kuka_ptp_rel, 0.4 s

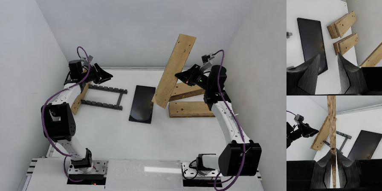R joints 0 73 63 3 -39 41, 380 -167 362, 75 65 -10, 41 -58 -70, 8. L joints 6 98 74 -3 49 -36, 458 214 253, 66 -69 -30, -21 -55 81, 32. Camera -178 -6 972, 57 2 -82, 2 -100 -1

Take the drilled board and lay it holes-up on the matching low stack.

R: PTP_REL {A1 -2.22, A2 -6.47, A3 0.13, A4 -10.64, A5 3.25, A6 -25.19}
R: GRIP(0.0)
L: PTP_REL {A1 7.98, A2 0.38, A3 -0.50, A4 -3.76, A5 -8.34, A6 22.02}
L: GRIP(23.5)
